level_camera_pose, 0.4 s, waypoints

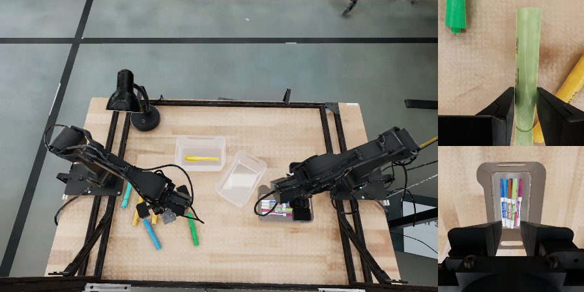R 248 856 225, 0 100 0, -5 0 -100, 24. L -184 973 224, -1 100 1, -91 0 -41, 16. Camera 1023, 0 90 43, 100 -1 0
R562714306500600500495500400024 L454743306499600501409500459016

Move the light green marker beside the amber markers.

L455744298500600501400500501000
